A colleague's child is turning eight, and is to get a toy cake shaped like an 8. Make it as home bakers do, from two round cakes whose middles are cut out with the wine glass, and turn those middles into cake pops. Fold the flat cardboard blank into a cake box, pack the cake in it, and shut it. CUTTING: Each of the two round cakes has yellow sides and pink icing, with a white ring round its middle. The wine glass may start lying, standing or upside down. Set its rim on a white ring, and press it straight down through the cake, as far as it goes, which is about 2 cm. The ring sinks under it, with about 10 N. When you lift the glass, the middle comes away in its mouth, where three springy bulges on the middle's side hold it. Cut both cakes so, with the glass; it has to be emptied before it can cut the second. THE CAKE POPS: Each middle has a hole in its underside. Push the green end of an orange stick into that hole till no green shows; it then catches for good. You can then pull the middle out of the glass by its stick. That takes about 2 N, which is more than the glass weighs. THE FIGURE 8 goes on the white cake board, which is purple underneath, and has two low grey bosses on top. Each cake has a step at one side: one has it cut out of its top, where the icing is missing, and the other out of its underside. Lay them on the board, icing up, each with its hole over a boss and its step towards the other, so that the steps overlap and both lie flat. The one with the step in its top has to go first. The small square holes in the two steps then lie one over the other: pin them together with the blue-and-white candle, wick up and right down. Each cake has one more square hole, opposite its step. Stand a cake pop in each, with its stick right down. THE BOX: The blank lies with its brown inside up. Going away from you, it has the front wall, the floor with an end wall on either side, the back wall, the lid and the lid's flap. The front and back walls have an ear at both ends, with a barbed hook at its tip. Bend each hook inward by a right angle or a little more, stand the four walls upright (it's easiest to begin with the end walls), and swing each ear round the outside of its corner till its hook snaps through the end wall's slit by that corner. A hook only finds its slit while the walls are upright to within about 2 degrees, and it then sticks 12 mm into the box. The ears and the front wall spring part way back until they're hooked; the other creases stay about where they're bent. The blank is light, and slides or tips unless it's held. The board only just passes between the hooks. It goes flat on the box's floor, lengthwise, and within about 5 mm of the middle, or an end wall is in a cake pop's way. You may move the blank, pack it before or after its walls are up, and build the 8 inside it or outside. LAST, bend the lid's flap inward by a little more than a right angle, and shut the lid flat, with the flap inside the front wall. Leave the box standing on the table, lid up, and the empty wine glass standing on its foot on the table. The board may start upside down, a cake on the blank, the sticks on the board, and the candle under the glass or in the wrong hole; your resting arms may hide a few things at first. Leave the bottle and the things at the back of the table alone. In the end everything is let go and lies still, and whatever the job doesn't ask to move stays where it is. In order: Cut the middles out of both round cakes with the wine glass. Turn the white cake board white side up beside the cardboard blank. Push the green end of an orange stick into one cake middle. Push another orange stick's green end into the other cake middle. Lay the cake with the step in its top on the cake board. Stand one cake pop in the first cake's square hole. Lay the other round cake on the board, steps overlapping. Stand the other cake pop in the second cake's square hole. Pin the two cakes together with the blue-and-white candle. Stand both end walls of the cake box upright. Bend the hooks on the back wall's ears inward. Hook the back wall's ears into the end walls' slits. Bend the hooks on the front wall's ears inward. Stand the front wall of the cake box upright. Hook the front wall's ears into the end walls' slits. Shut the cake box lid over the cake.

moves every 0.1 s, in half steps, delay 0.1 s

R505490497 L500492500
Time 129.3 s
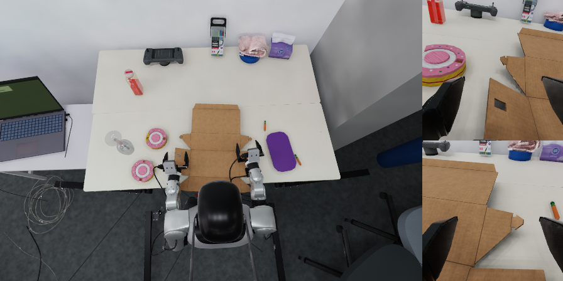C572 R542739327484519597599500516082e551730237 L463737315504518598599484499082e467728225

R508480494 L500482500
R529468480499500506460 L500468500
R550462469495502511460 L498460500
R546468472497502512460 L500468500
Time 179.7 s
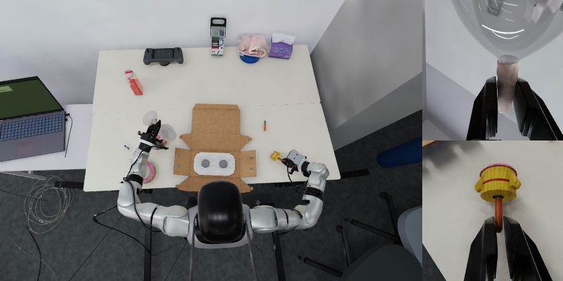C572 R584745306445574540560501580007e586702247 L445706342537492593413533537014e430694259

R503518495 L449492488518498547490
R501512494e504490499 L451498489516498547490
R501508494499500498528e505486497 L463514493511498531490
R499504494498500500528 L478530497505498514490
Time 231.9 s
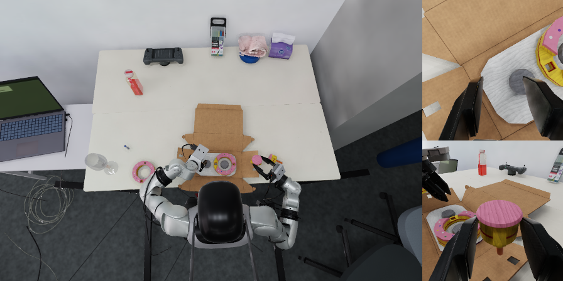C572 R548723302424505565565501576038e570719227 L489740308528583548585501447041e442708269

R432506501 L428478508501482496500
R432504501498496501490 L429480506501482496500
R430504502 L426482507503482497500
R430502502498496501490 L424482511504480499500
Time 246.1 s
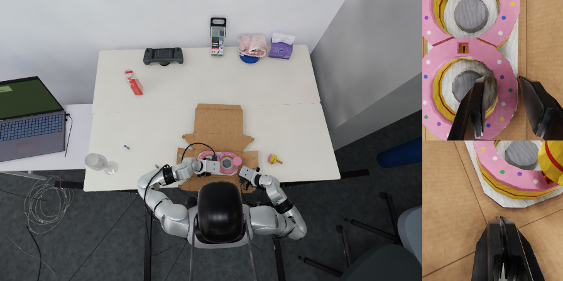C572 R534752290438573528543501590000e580713237 L501749296548588500494503400033e443702275

R513474499 L500490498
R511468496 L500484500
R505464497 L500482500
R509456498 L498478501
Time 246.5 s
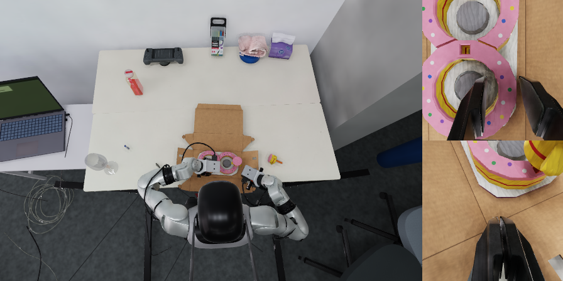C572 R537750290441576529546501589000e581711236 L501747296548588500495503400033e443702275

R515446497 L498478500
R533444510496494489500 L498468501
R550448522491492475500 L500462500
R540462522493492478500 L500470500
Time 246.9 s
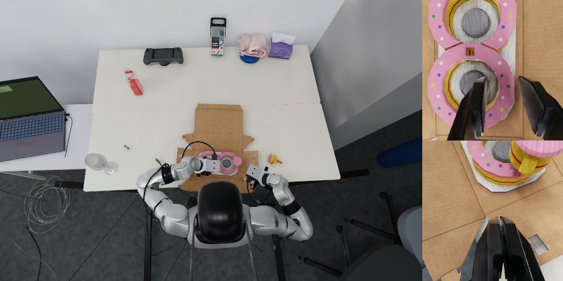C572 R542743290445579527544500590000e583707237 L501743296548588501494504400033e443699276

R541476520489494479540 L470476505504504511500
R547482527487494476540 L441480515507508522500
R545484529489494477540 L439484514509510523500
R545490525487494478540 L437492514507512522500
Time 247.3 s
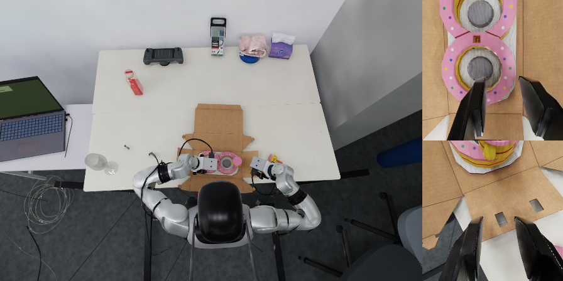C572 R551739295458589521541498591036e587699247 L495738297541591502492506400033e440693276

R547492529487494476532 L431496515509514525500
R548490532487492474518 L429496520509512525500
R550496530487494474505 L428496520508512527500
R555498529486492472500 L423496521510512527500
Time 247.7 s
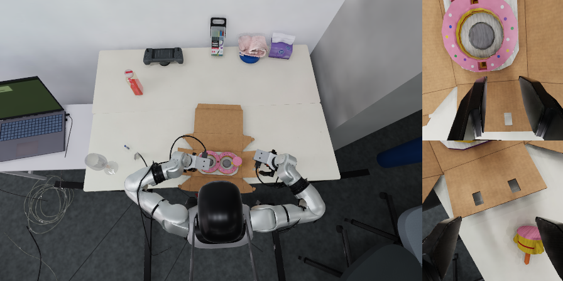C572 R559737300471595513538499592074e588691255 L484736299528596503483508402033e436686273

R553498529488494473500 L425496521510512527500
R557500528486494470500 L425496521510512527500
R561500529485494468500 L420494524510512527500
R557498530486492470500 L423494523511510525500
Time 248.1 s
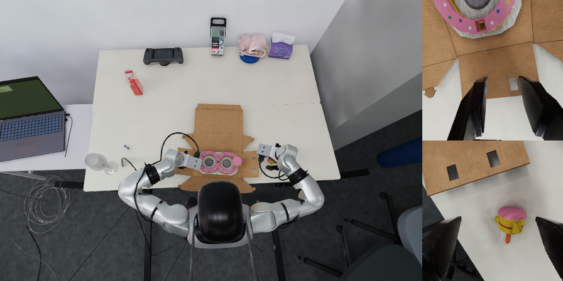C572 R568737306487599505535500594074e586688262 L471735302514599507475510404033e434682269

R537500517492496482500e491480522 L423494523510512527500
R519498507496498493500e498478510 L418492524510512529500
R504496501 L420492524510510527500
R496496501 L418492524510510527500
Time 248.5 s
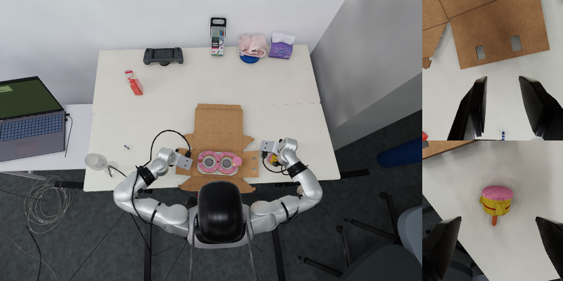C572 R574738308499600499533501594074e585686266 L459734306499599512466511406033e431679264

R496488507 L416492524510512527500
R496486509 L419494520510510527500
R496490507 L419494520510510527500
R499492506e500484500 L415492521510510529500
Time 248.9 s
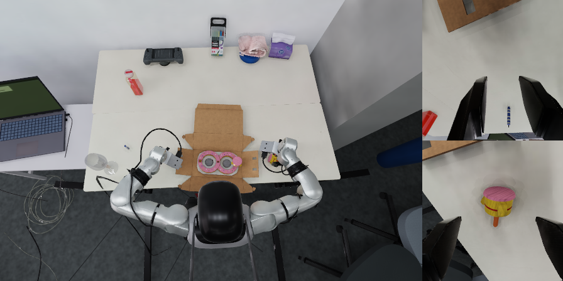C572 R574738308498600499533502595074e585685266 L446733309486597518458511410033e430678261

R499494504e500482502 L419492520508508527500
L415492519508510527500
R499510494 L413492519510510529500
L416492517510508527500
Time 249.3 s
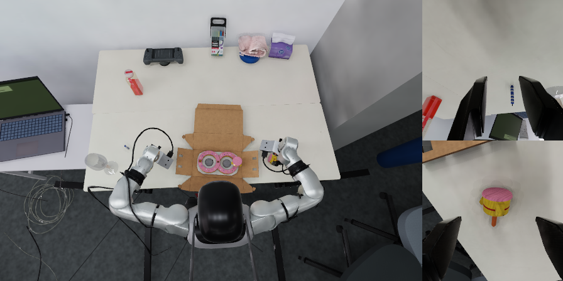C572 R574737308497600499532502595074e585684267 L434732313473593525450509414033e429677259

L416492517510510527500
L410490518510510529500
L414490515508508529500
L421494514508508527500
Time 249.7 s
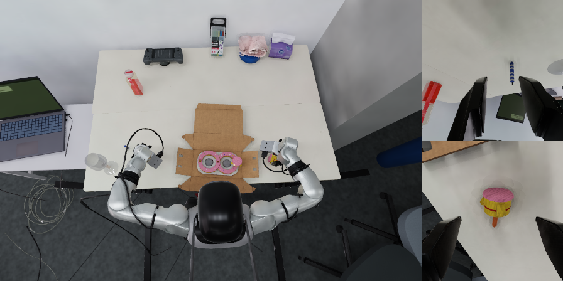C572 R574737308497600499532502595074e585684267 L421731316462586533442506419033e429677257

L429498512507506522500
Re500486500 L436500512508504520500
Re500486500 L446500510506504518500
R501502496 L455500506505502515500
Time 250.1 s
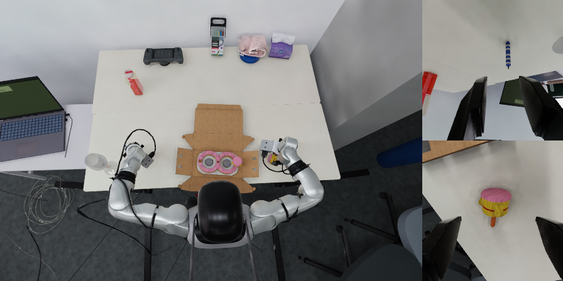C572 R574736309498600500532501595074e585683267 L411731319454580539438503422033e429678257

R499506494 L464506504502500511500
L473510502501498506500
L477512501
L479512501
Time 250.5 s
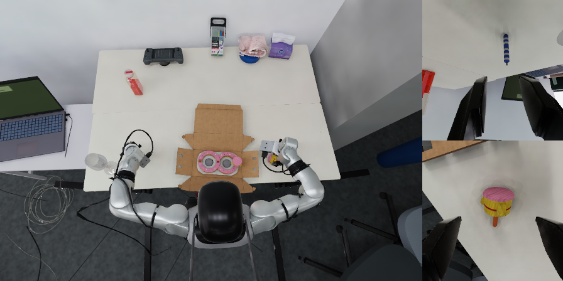C572 R574737308497600499532502595074e585682267 L408732320451577542436501423033e429679258

L479512501
L479512501
L480506497
L482500498
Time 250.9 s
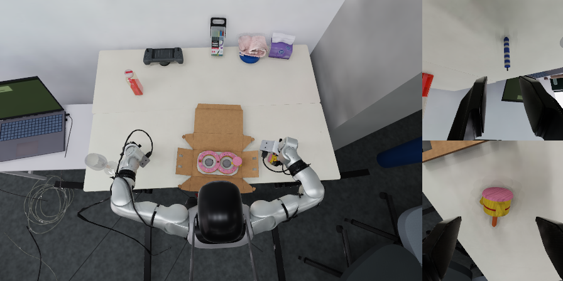C572 R574737308497600499533502595074e584682267 L407735321452577542436501424033e429680260

L484496496
L484496496
L487498495
L487498495
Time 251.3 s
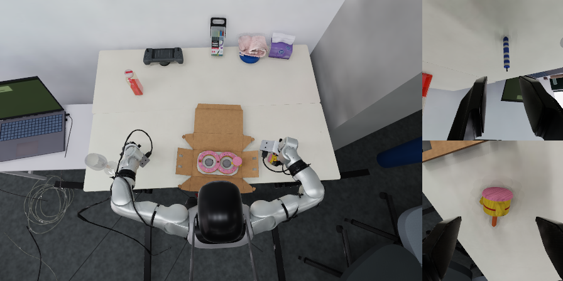C572 R574737308497600499533502595074e584682267 L406735321451577541436501423033e429681260

L489498495
L492498498
L494498499
hold
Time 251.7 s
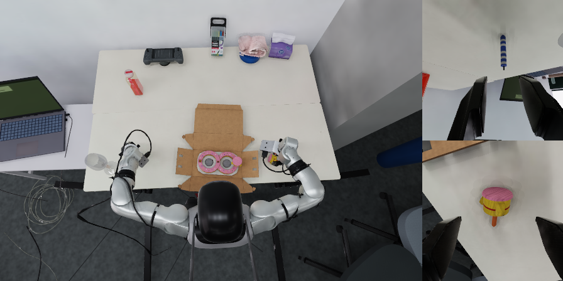C572 R574737308497600499533502595074e584682267 L405735321450576541437500422033e429681260

hold
hold
R496524501502504500500 L492516506
R494548501502506500500 L483532512
R490562500500508500500 L478540515
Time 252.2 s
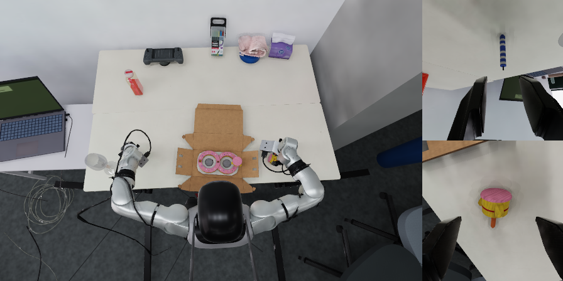C572 R574739309498600500533501594074e584683267 L404736322450576541437500423033e430682261

R492556500502508500500 L478534513
R496544499500508500500 L481526510
R500534498500508500500 L486520507
R500518502 L491512502
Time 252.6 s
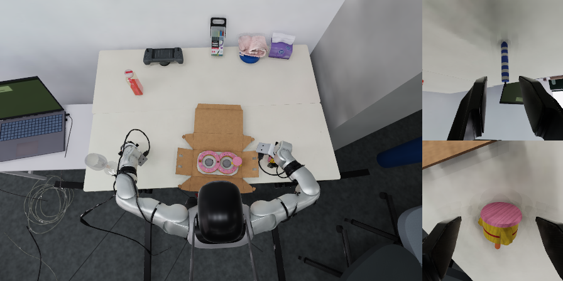C572 R572748309497600501537500593074e584687268 L401742324450576541437500422033e431686264

R500510498 L496506499
R500504498500500500460 L500504498498500500467
R499504498500500502460 L502502500498500500467
R499504498498500501460 L502502500498500500481
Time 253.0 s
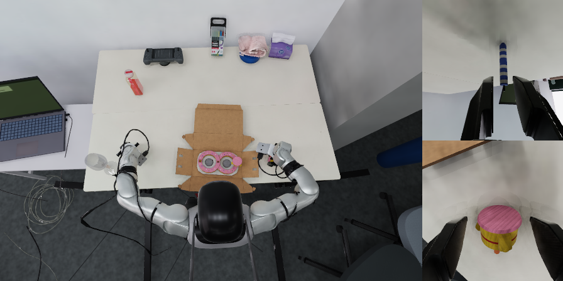C572 R572749309497600501538500592052e583688269 L400743324450576541437500422013e432687265

R499502498498500501460 L502502500500502500494
R499502498500500500460 L504502501500502500494
R499502498500500500460 L504502501500500500494
R500502498500500500460
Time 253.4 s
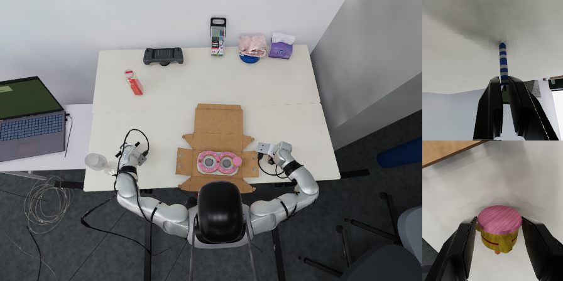C572 R572749309497600501539500592042e583688269 L400743324449576541437500422007e432687265

hold
hold
hold
hold
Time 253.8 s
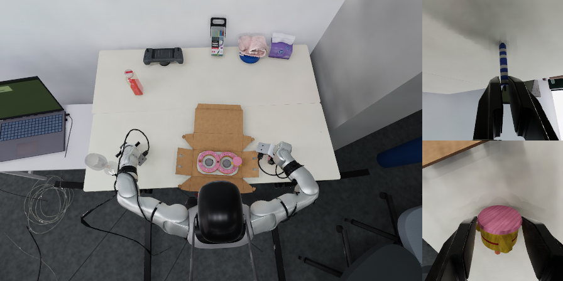C572 R572749309497600501539500592042e584688268 L400743324449576541437500422007e432686265

R500490498 L500490500
R500476498 L500480500
R500456500 L502462500
R499438504 L498444501
R478432515509502512490 L512448501502512499494
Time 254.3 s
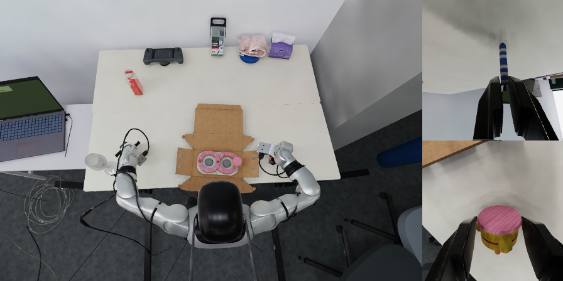C572 R573745308497600500539501592042e584686268 L400740324450576540436499423007e431685264

R460430523515504522490 L527458498500526498494
R455444526517504524490 L529470499500528498494
R445452532519506525490 L537478498502532500494
R436458538520506527490 L548484497504534501494
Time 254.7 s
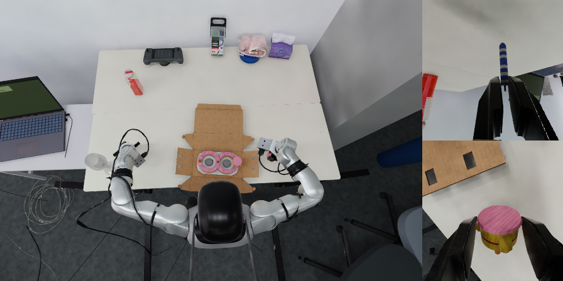C572 R567736311487599507541499591042e584683267 L404734323456577545428499431007e430680260

R440462537519506525490 L544486498504530501494
R436462536520506527490 L548488499504530501494
R432462537522506528490 L550488497504534501494
R435466530521506525490 L540488495503530503494
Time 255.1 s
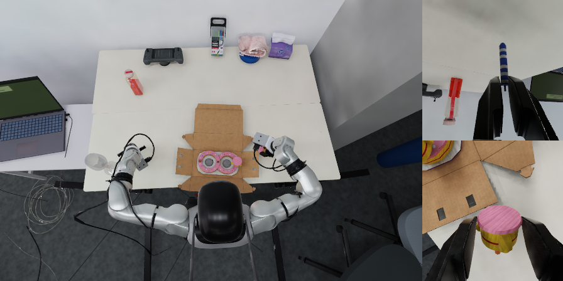C572 R555731317471594519545496589042e583685269 L413733321467578554415500448007e429677256

R434466526520506527490 L546488496504530501494
R429464522520506529490 L550490495502532500494
R434466519519504525490 L542488495502528500494
R433466513521506525490 L544490496501532502494
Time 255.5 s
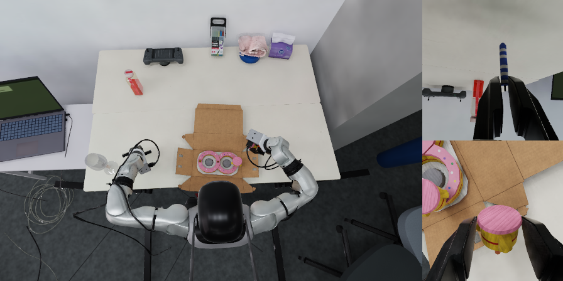C572 R545728320459587528549495587042e582689271 L421732320476577559408500462007e428675252

R428468508522508528490 L549490493501534502494
R433470505519506525490 L543490494503530503494
R433466505521506525490 L545490494502532500494
R429468504522508528490 L549490493502534500494
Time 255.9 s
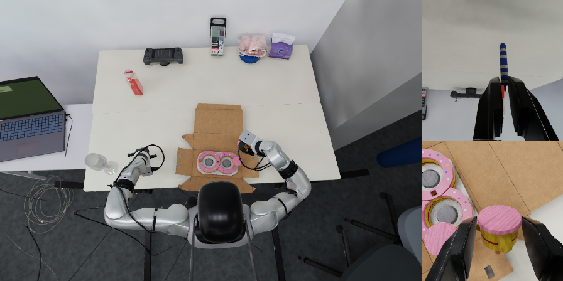C572 R533725321448577538553495584042e580696272 L429731318487578562402500480007e428674250

R438476500519504525490 L541490493502528500494
R440474502521506523490 L545490492504530501494
R434476503523508526490 L549490493504534501494
R435480497519504525490 L543490494503530503494
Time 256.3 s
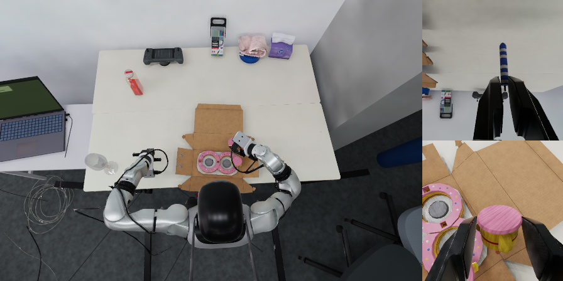C572 R522723321439564547558495581042e575705272 L437731316499577563400501498007e428673249

R441482497522506522490 L545490494501530502494
R432484492523506524490 L549492491501534502494
R434484491521504523490 L541492493502528500494
R438486485524506522490 L543490494502530500494
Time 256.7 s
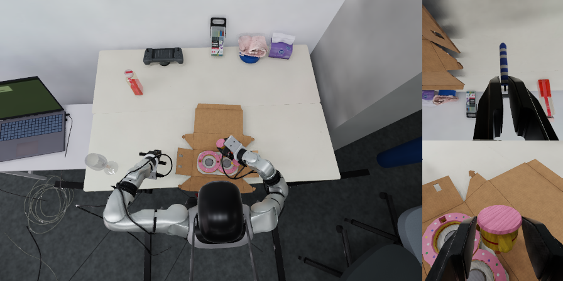C572 R510722320432549555562498579042e567716270 L445730315511577562401501517007e428673248

R434488476525506526490 L547492491502534500494
R437486473521502523490e479530468 L541492491501530502494
R438484467523502524490 L545490492504532501494
R434486458525502526490 L549492491502534500494
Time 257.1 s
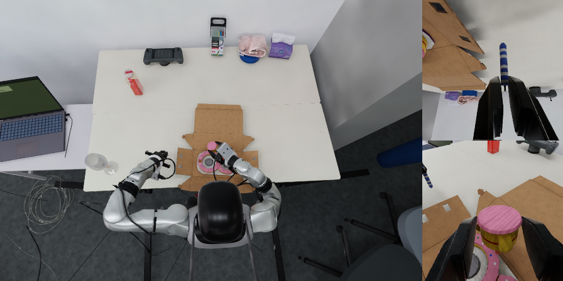C572 R500722317430532564567498575042e562723263 L453729312523577559406501535007e428673249

R440488457523502526490 L545490494504530501494
R446488461523500524490 L542490495501528502494
R451496464521500523490 L538490495504526501494
R451502464519500523490 L538492495502524500494
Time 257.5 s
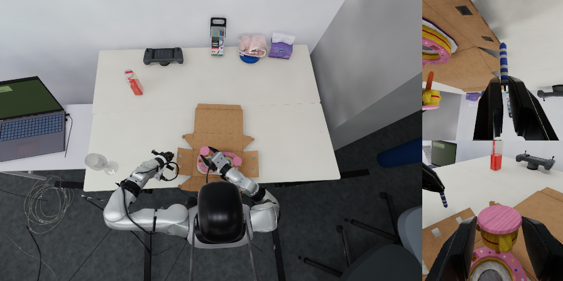C572 R493723311429518568569499572042e560727256 L460729311532577555413501550007e428673250

R456496469518500521490 L530492497504520501494
R469488476513496513490 L519494498502512500494
R479494483508496508490 L508494502504506501494
R487502487505496505490 L503494503
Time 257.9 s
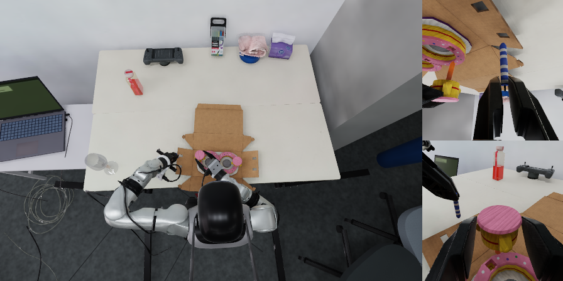C572 R488725308430508571571500571042e558729251 L465728310538577551418501558007e428674251

R488508489503496505490 L501494504
R488502489503494505490 L501494504
R486500489503494505490 L501494504
R487502487503494505490 L501496502
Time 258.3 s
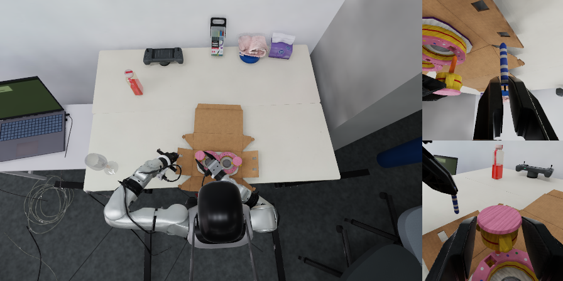C572 R489728308430507571571500570042e558729250 L465728310538577551419501559007e428674251

R487504487503494505490
R486496489503494505490
R486490489503494505490
R486488489503494503490
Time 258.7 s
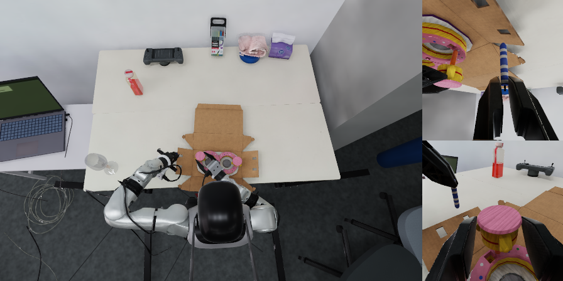C572 R489730308430507571571500570042e558729249 L465728310538576552419501559007e428674251

R486488489503496503490
R486486489503496503490
R487488487503494505490
R490488489501496504490
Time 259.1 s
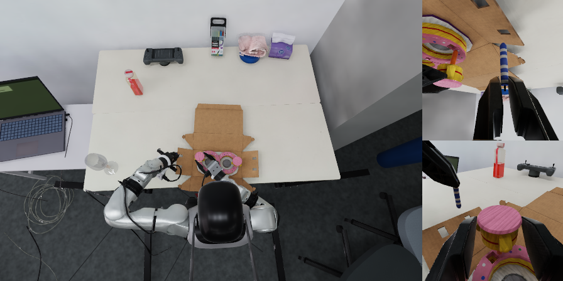C572 R488730308429506570570500571042e558729249 L465728310538577552419501559007e428674251

R493490494
R497494497
hold
hold
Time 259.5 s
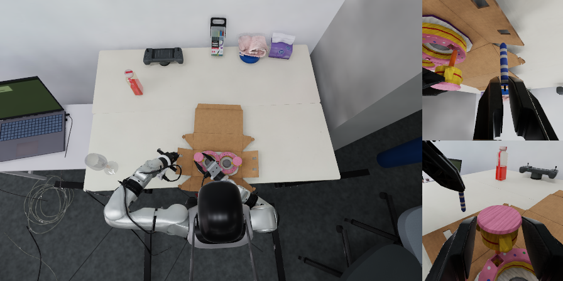C572 R487729307428505569570501572042e558729249 L465728310538577552419501559007e428674251

hold
hold
R500500498493500494490
R502502499486500491490
R504502499484500490490
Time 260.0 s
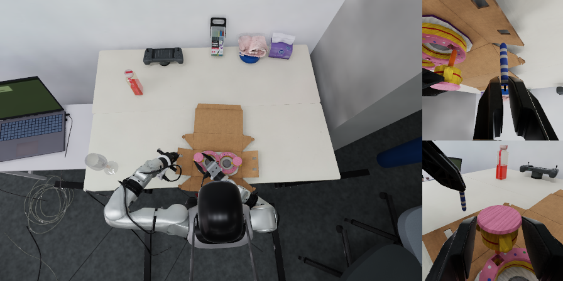C572 R487729306428507569569500572042e558729249 L465728310538577552419501559007e428674251

R506504501488502491490
R503506503493502496490
R503506503
R503508505
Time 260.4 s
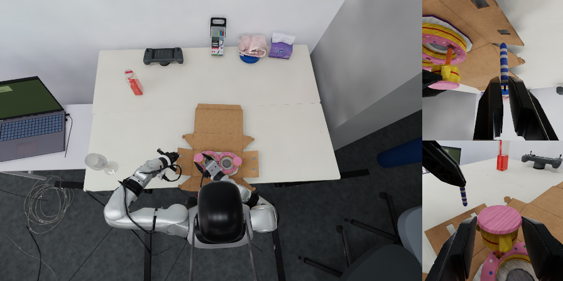C572 R487729306429515568569502572042e557729250 L465728310538577552419501559007e428674251

R501510504
R503514505
R501516502
R502520500
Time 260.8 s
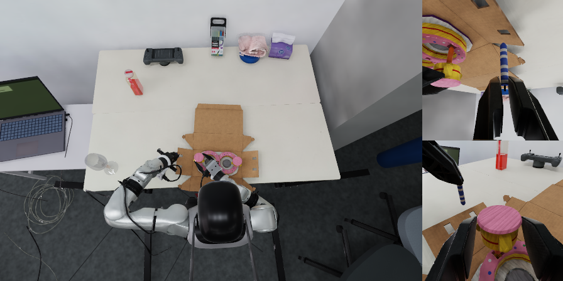C572 R487731307429515569570503572042e557729250 L465728310538577552419501559007e428674251

R502524500
R502526500
R501528502
R502520500
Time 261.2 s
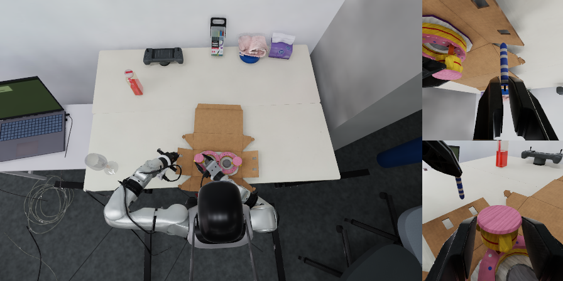C572 R487734307429515569570503571042e557729249 L465728310538577552419501559007e428674251

R502510500
R500502500500500498525
R502502500500500498525
R502504500500500498521
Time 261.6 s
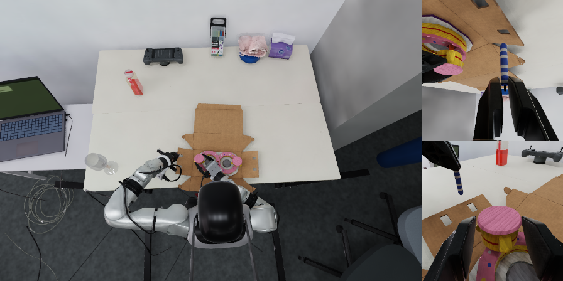C572 R487736307429515569570503571052e557729249 L465728310538577552419501559007e428674251

hold
hold
hold
hold
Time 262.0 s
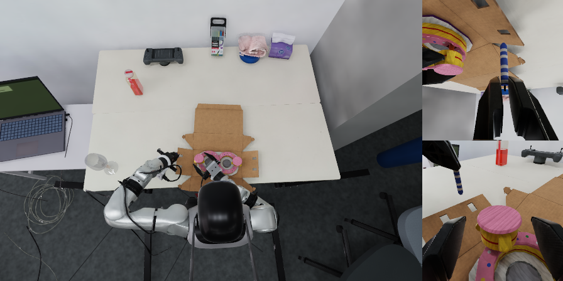C572 R487736307429515569570502571065e558729249 L465728310538577552419501559007e428674251

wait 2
R511492488
R522486478
R532460468
R532438467
R523448479
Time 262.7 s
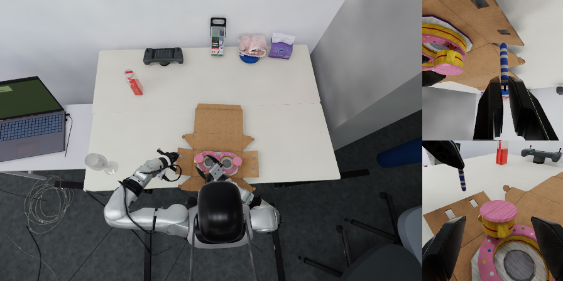C572 R491733303429516569570501572065e562727246 L465728310538577552419501559007e428674251

R522452493508492492500
R528452504517484481500
R547456509523478472500
R559468510522478474500
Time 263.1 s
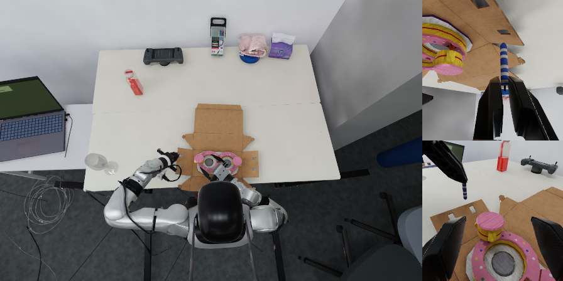C572 R496724302426516565565491576065e568724248 L465728310538577552419501559007e428674251

R570482510522478474500
R571484513526478477500
R567488514525480479500 L512472501500496500494
R564490515525482479500 L526446502500492500494
